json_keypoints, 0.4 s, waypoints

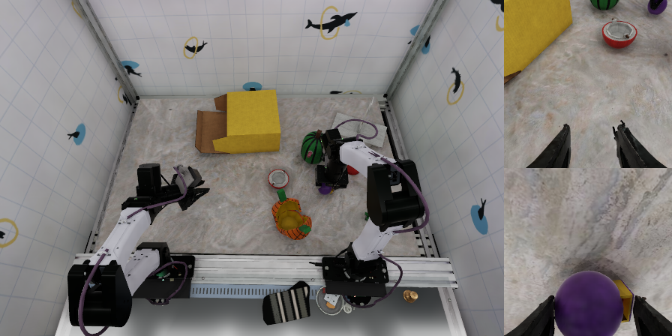R 285 -246 37, -1 2 -100, -7 -100 -2, 56. L 233 181 131, 46 -73 -50, -84 -54 1, 32. Camera -165 -14 946, 50 4 -87, 2 -100 -3
{"right": {"points": [285.6, -248.6, 156.8, 287.7, -208.2, 37.6, 282.3, -284.1, 36.0]}, "left": {"points": [177.7, 268.7, 190.8, 211.4, 166.6, 131.5, 255.3, 194.6, 131.0]}}

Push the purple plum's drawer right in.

{"right": {"points": [284.0, -250.2, 152.8, 285.6, -217.0, 32.8, 280.6, -283.3, 32.8]}, "left": {"points": [178.5, 268.9, 192.0, 211.2, 166.5, 132.7, 255.0, 194.1, 131.8]}}
